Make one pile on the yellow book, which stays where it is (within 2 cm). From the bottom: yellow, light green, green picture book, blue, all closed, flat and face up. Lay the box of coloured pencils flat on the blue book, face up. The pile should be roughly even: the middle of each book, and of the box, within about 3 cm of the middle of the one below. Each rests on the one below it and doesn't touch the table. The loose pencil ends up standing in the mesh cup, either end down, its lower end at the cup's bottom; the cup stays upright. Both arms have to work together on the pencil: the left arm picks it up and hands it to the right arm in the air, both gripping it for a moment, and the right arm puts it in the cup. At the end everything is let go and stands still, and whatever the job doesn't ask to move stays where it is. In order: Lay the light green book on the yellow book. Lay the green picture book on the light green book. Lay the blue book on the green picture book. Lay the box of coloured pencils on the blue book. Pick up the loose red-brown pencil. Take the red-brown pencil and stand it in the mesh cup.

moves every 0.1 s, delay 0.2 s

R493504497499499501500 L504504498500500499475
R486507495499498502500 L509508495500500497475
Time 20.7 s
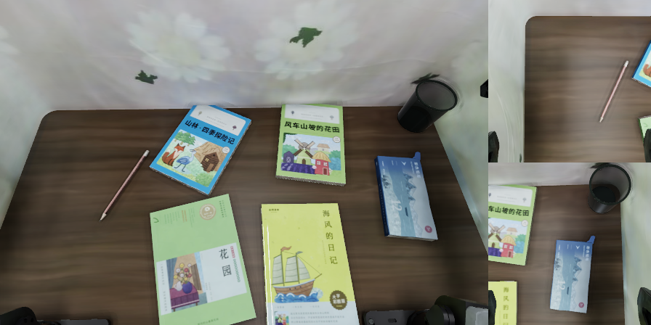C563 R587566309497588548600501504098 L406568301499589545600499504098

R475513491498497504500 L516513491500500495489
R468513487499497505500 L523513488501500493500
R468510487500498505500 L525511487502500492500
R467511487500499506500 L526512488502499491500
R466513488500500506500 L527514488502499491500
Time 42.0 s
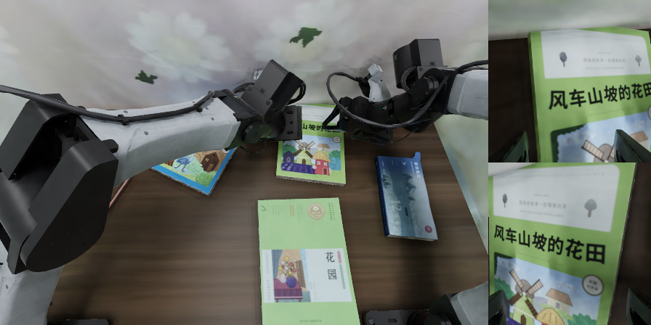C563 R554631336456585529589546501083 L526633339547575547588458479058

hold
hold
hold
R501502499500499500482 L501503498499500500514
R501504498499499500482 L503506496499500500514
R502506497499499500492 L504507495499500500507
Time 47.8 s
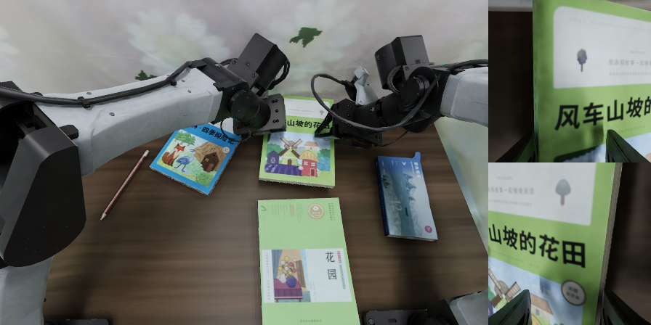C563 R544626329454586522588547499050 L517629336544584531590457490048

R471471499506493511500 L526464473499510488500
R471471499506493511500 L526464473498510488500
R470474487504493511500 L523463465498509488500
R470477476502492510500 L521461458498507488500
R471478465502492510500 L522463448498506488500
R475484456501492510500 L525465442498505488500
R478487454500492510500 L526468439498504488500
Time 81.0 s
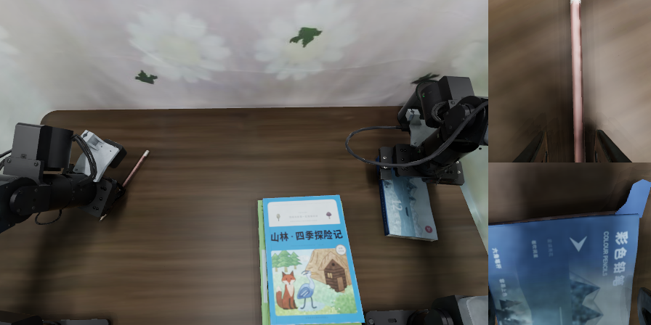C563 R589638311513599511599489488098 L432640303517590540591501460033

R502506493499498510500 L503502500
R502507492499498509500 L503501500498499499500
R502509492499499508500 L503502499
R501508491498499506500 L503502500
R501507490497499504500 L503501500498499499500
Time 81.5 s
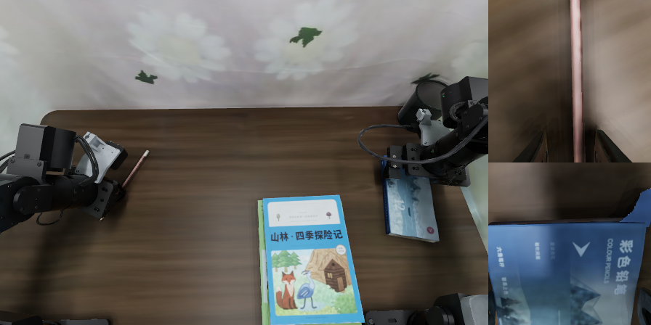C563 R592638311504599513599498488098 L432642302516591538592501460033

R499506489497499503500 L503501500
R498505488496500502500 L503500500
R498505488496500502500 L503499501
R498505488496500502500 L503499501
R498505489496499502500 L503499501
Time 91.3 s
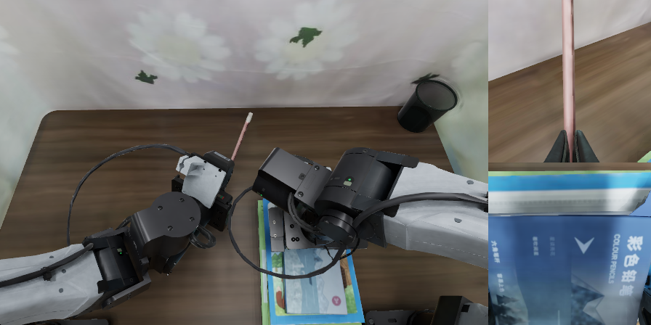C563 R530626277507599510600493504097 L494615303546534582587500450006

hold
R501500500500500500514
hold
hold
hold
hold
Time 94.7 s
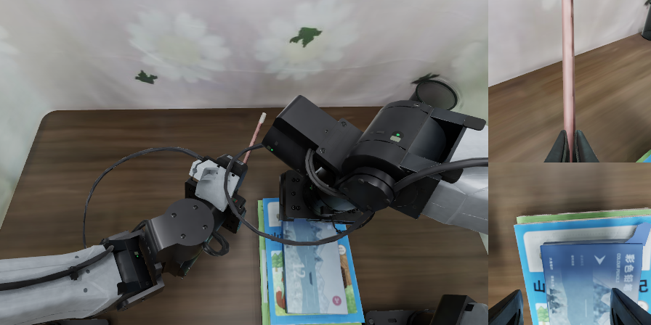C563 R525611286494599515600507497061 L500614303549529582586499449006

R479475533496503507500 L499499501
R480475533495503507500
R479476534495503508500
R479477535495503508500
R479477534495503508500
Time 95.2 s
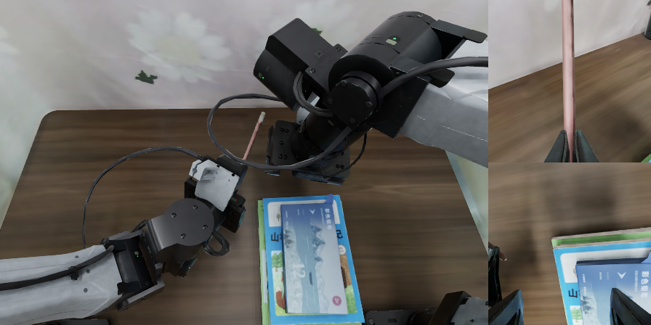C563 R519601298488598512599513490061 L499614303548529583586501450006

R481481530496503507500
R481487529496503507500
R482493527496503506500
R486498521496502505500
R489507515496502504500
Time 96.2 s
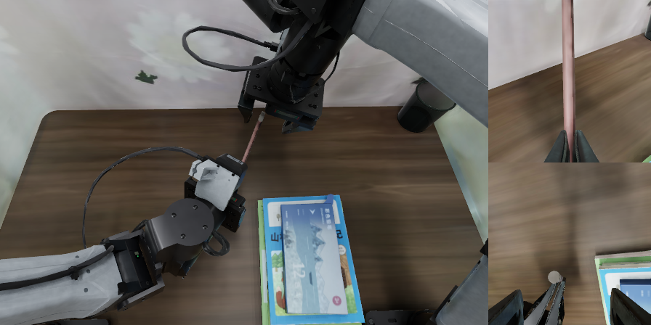C563 R508593314478597509596523483061 L499614303548528583587501450006

R498519504496501500500
R498515504497501500500
R497516503497501500500
R497516503497501500500
R498514502497501500500
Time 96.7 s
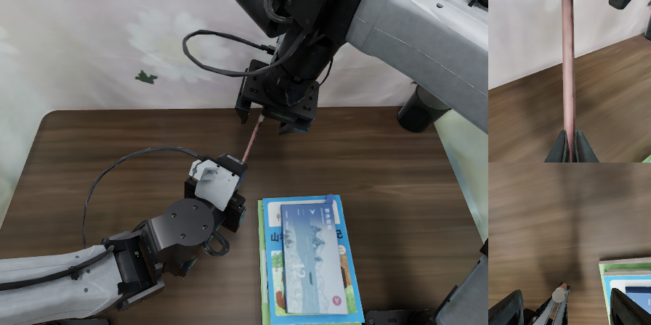C563 R507596315478597509595524482061 L499614303548528583587501450006

R498511502497501500500
R498510502497501500500
R498509503
R498509503
R498509503
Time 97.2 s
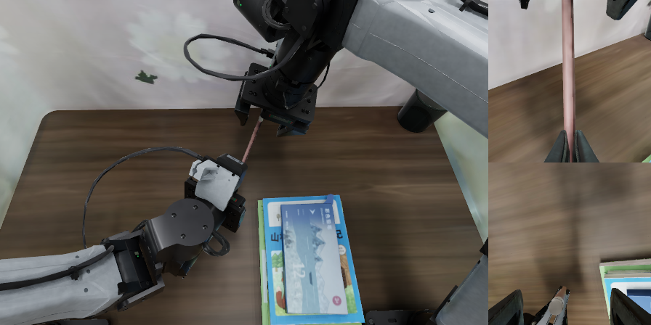C563 R507597315478597509595523481061 L499614303548528583587501450006

R498508502
R499505502
R500502502
hold
hold
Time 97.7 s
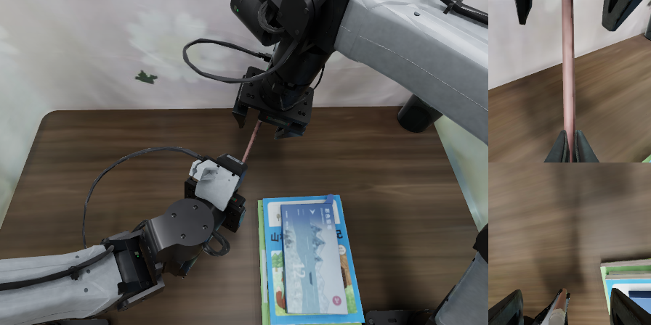C563 R507599315478597507595523481061 L499614303548528583587501450006

hold
hold
hold
R500499500500500500460
R500499500500500500460
R500499500500499500461
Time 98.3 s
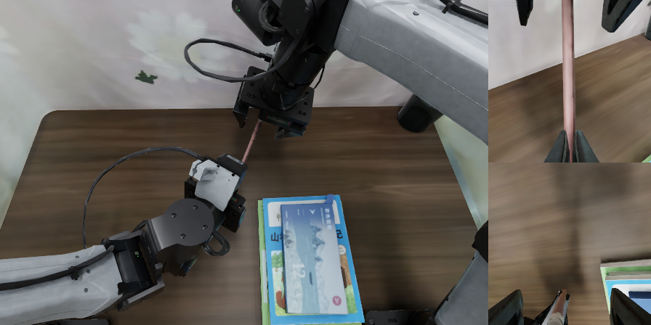C563 R507600315478597506595523480039 L499614303548528583587501450006

R500499501500500500479
R501499501501500500495 L498499502
R501499501501500500495 L498499502
R501499501501500500495 L498499502
L499499501
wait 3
L499500501500500500540
L499500500500500500540
L500499500500500500539
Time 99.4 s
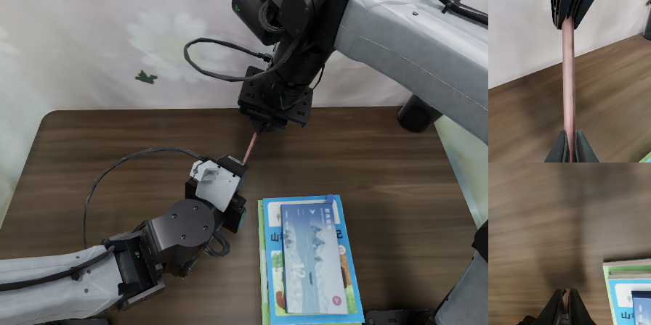C563 R506600315477597506595524480006 L500614303548529583586501449021

L500499500500500500515
R500500498 L500499500500500500507
R500500498
R500499498
R500498498
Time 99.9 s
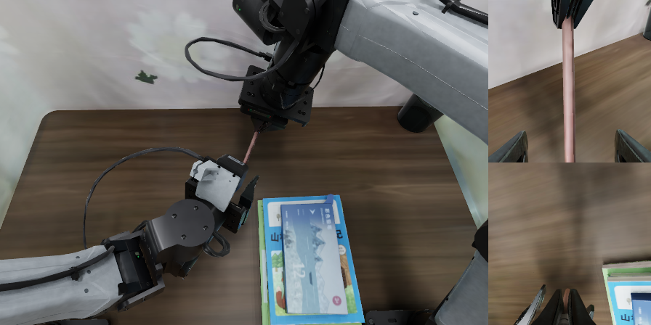C563 R507600316477597506595524480006 L500614303548529583586501449059

R500498498 L498498497
R499498498 L497496495
R499497499 L491489485
R499497499 L485485476
R505495501502500499495 L480483467
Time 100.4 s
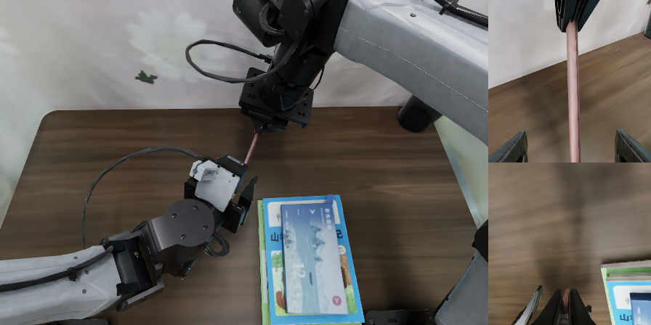C563 R507601316478597506595523480006 L499613302548529583586501450059

R511494502503501498495 L475487465
R510495502503501498495 L481495476
R521494505506503495495 L484499484
R532493508508505493495 L486506487
R542490512511507491495 L488508489
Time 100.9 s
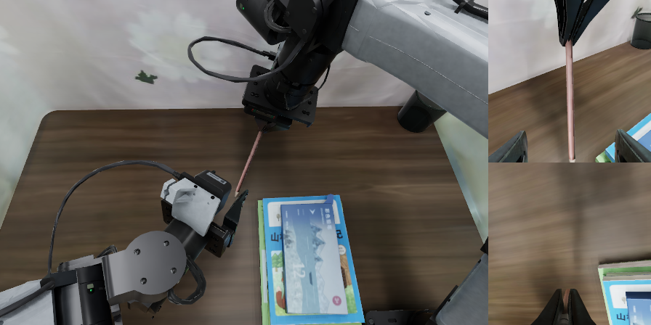C563 R509599315479597509595522480006 L494603292549526583586500449059

R546487514513508490495 L491507493
R542489513513507490495 L492511495
R542491512512507489495 L493513496
R544492513512508488495 L494513496
R543492513511508489495 L494512495
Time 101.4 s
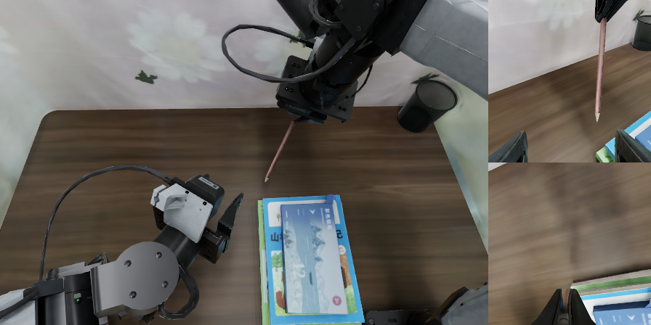C563 R525594319490596526595517474006 L493602290548526583586500450059

R545491513512508488495 L496509496
R546490512513507488495 L498505498
R544491511512507488495 L499502499
R545490511511507488495
R546490512511508487495
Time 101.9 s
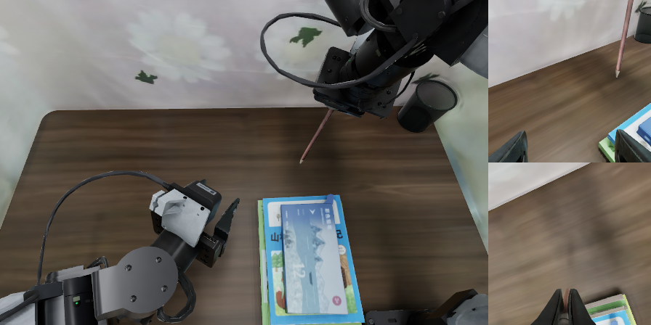C563 R541589323504591542594511467006 L491605289548528583586501450059

R544491511511507488495
R545490510511507487495
R547490510511508487495
R545491509510508487495
R545491509509508487495
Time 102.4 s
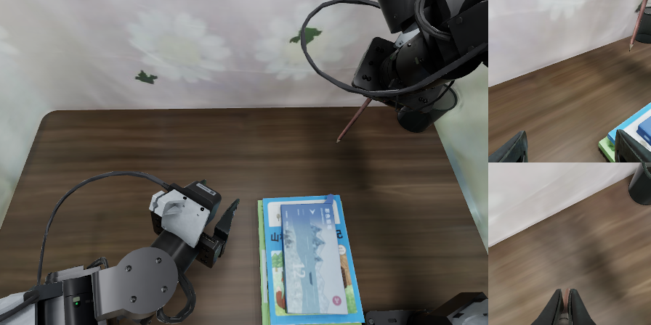C563 R557585327519581556591507459006 L491605289548528583586501450059

R546491508509508487495
R544491508509507487495
R545491507509507487495
R545491507508507487495
R542494505506507487495
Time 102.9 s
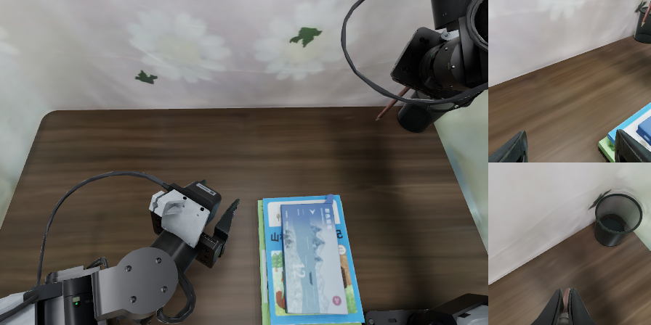C563 R573580331534567566587505451006 L491605289548528583586501450059

R538497506505506488495
R533500507503505490495
R529502506502504491495
R522503505501503493495
R518504504500503494495
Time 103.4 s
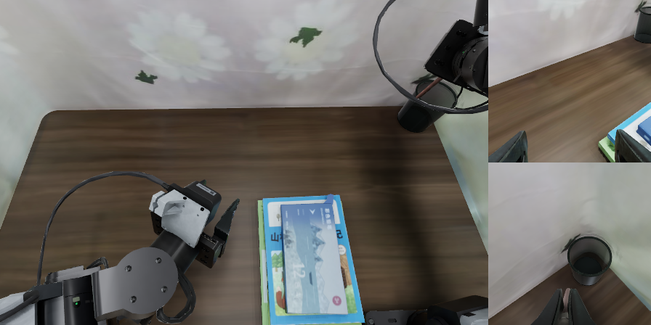C563 R587577335546554570583502444006 L491605289548528583586501450059

R516505504499502496495
R514505504499502497495
R512507504499502497495
R509507505499501497495
R509509505498501498495
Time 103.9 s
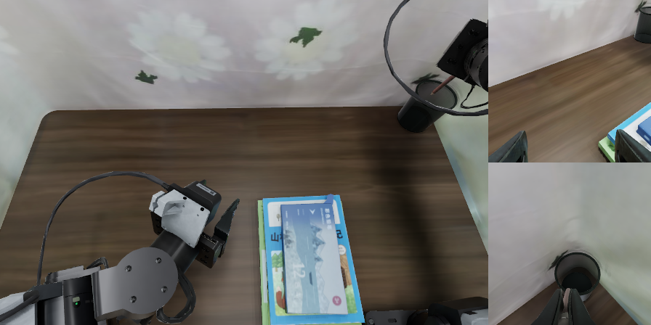C563 R593576337550550571582501442006 L491605289548528583586501450059

R508511506497501499495
R506512506497501499495
R503512506497500499495
R502513505496500499495
R502514504496500500495
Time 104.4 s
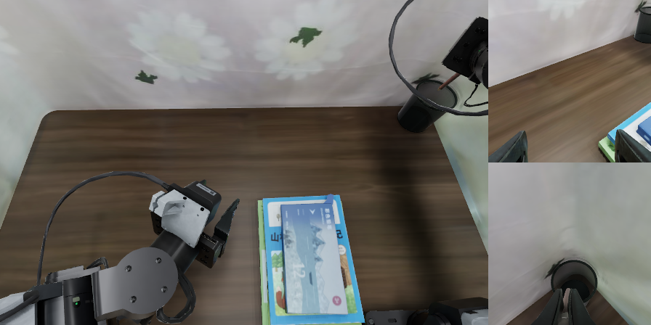C563 R595576338551548571581501442006 L491605289548528583586501450059

R502513504496500500495
R502513504496500500495
R501511503497500500495
R500507502
R500503501
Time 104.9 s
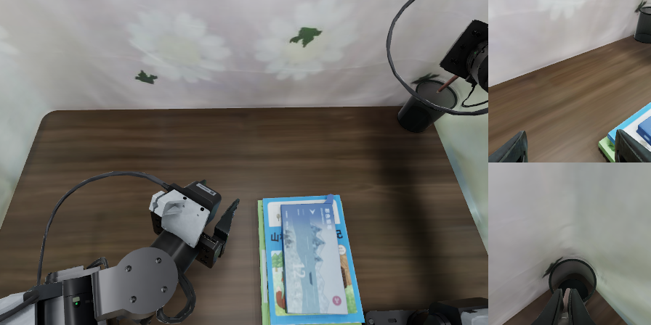C563 R595579338552550570581498441006 L491605289548528583586501450059

hold
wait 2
R503500502
R505500503
R509506506
R511511508
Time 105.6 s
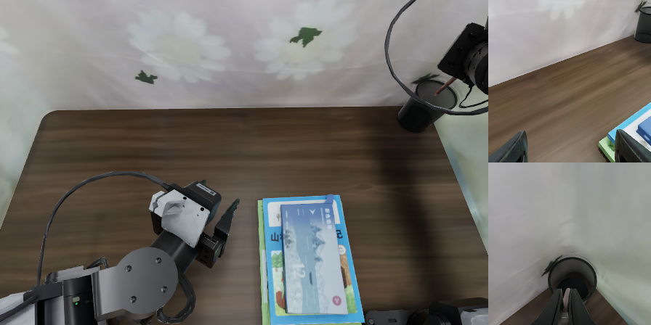C563 R596579339552550570581498441006 L491605289548528583586501450059

R511524509
R508533509
R506539508497498500495
R505537507497498500495
R503526505
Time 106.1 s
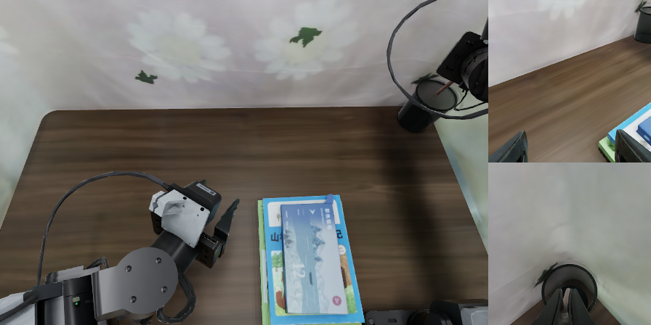C563 R601588343552549570580499441006 L491605289548528583586501450059

R502521504
R502518505
R503519504
R502517502
R502513502
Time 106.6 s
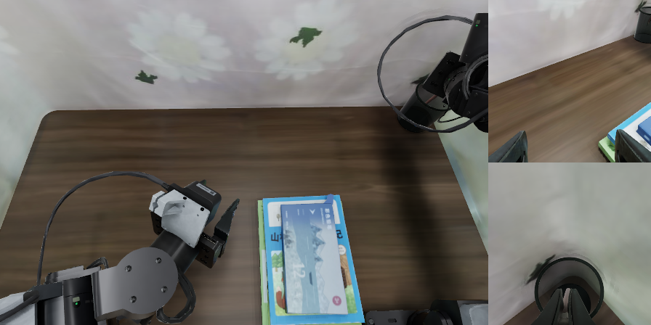C563 R603598346551550570581499441006 L491605289548528583586501450059

R501509502
R501509502
R501510502
R501508502
R501508501
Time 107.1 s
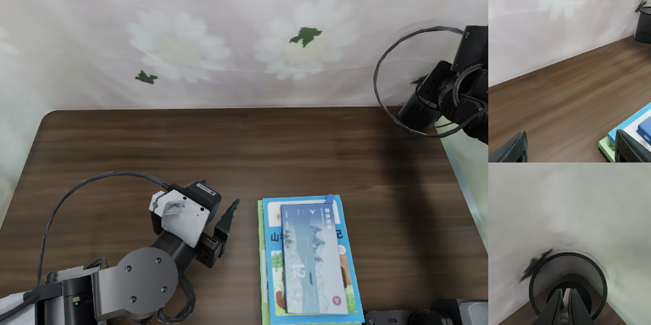C563 R604603347551550570581499442006 L491605289548528583586501450059

R501507501
R501505501
R500504500
hold
hold
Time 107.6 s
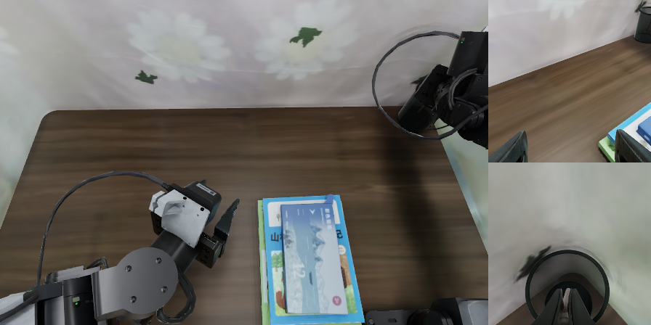C563 R604605347551550570581498442006 L491605289548528583586501450059

hold
hold
R499500500500500500539
R500500500500500500539
R500500500500500500523
hold
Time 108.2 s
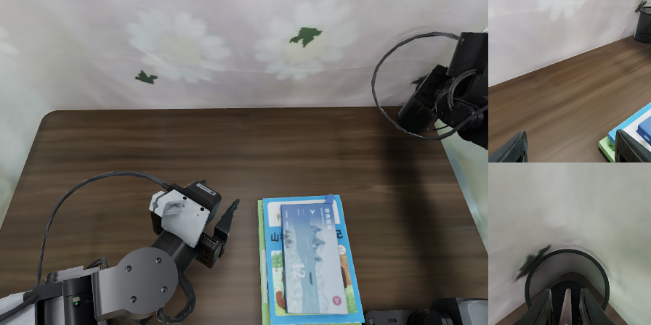C563 R604605347551550570581498442043 L491605289548528583586501450059

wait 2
R499499499
R499499499
R495495494
R492492490
R487485483
R484475479
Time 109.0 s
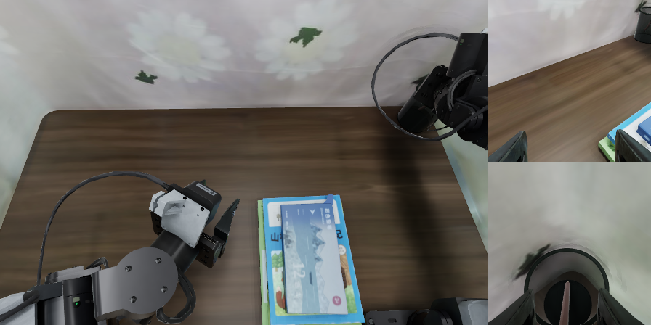C563 R604606346551552569581497442044 L491605289548528583586501450059

R480469475504502500500
R482471474505503500500
R487478479505503500500
R490483481504503500500
R491486481502503500500
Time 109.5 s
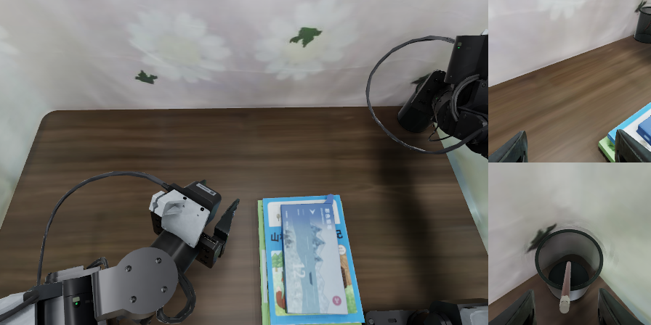C563 R596599338550551570583497444044 L491605289548528583586501450059

R490486482502503500500
R492485485504503500500
R494486487504503500500
R496489489503503500500
R496489489503503500500
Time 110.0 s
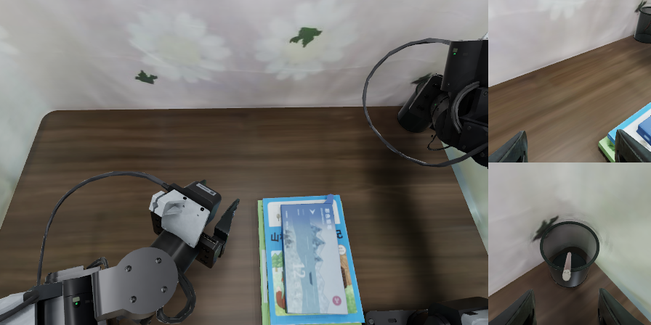C563 R593597332550551570582497443044 L491605289548528583586501450059

R496490489502503500500
R496489489503502500500
R496488489503502500500
R497490491503502500500
R499491493503502500500
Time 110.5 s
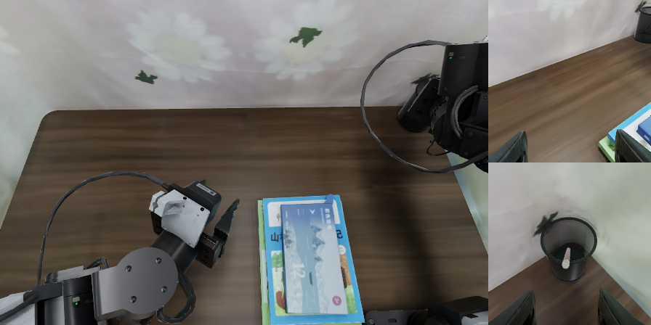C563 R591596330550551569582497443044 L491605289548528583586501450059

R500493495502503500500
R500493495502502500500
R500492496502502500500
R500492496503502500500
R500492497503502500500
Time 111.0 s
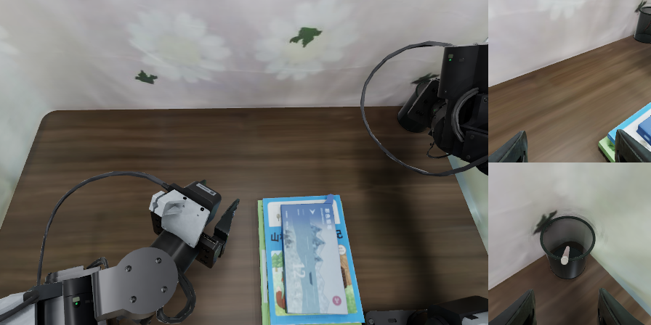C563 R591596329551551569582497442044 L491605289548528583586501450059

R500494498
R500498499
hold
hold
hold
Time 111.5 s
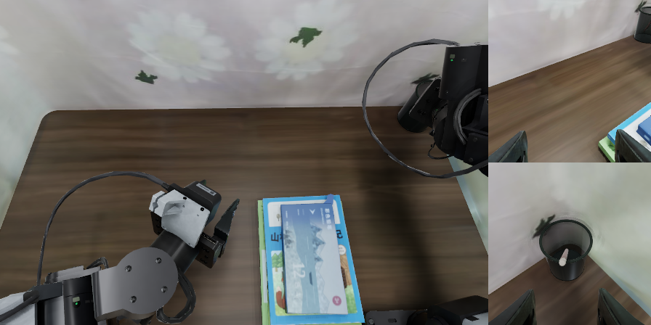C563 R591594328552550569580498441044 L491605289548528583586501450059

hold
hold
hold
hold
hold
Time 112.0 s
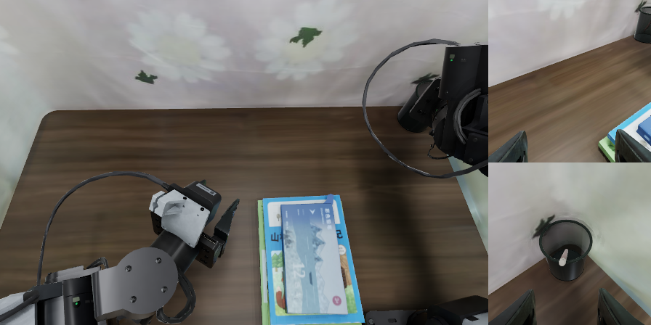C563 R591594328552550569580498441044 L491605289548528583586501450059

hold
hold
hold
hold
hold
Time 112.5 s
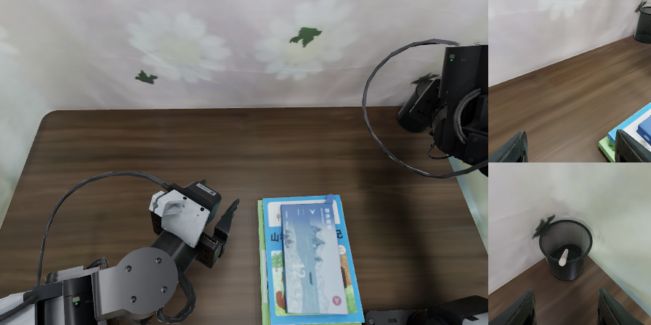C563 R591594328552550569580498441044 L491605289548528583586501450059

done
